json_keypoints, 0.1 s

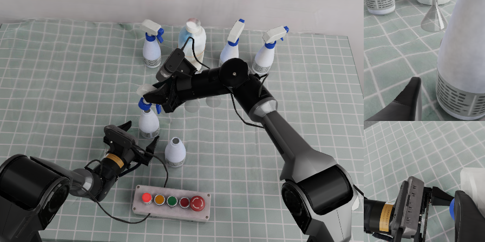R 379 61 230, 10 85 -52, 88 -32 -36, 26. L 358 97 53, 83 -44 -34, -47 -88 0, 82. Camera -2 3 861, 44 -2 -90, 2 -100 3
{"right": {"points": [366.3, -40.5, 292.2, 358.7, 68.7, 238.1, 398.8, 53.9, 221.8]}, "left": {"points": [258.3, 150.2, 93.7, 333.5, 51.9, 52.8, 381.9, 142.1, 53.0]}}

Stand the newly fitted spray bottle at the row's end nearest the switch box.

{"right": {"points": [371.7, -27.0, 294.0, 368.3, 71.0, 222.8, 399.9, 61.1, 215.7]}, "left": {"points": [269.9, 142.6, 90.9, 345.6, 44.8, 49.8, 393.5, 134.7, 50.1]}}
